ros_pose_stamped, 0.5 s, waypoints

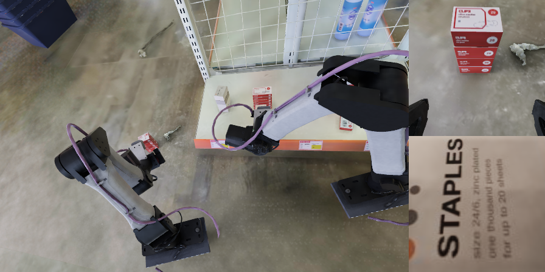R 274 -75 147, 64 -25 -73, -33 -94 4, 36. L 356 405 88, 80 8 -60, 13 -99 4, 89. Camera -113 41 831, 54 12 -83, -19 -95 -26
right_pose: {position: {x: 0.2737, y: -0.0753, z: 0.1470}, orientation: {x: 0.917, y: -0.150, z: 0.362, w: 0.078}}
right_gripper: {position: 0.0364}
left_pose: {position: {x: 0.3561, y: 0.4049, z: 0.0880}, orientation: {x: -0.891, y: -0.069, z: -0.448, w: 0.010}}
left_gripper: {position: 0.0887}

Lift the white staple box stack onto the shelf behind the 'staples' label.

right_pose: {position: {x: 0.2774, y: -0.0743, z: 0.1413}, orientation: {x: 0.916, y: -0.153, z: 0.363, w: 0.070}}
right_gripper: {position: 0.0258}
left_pose: {position: {x: 0.3696, y: 0.4128, z: 0.1120}, orientation: {x: -0.869, y: -0.061, z: -0.490, w: 0.032}}
left_gripper: {position: 0.0896}
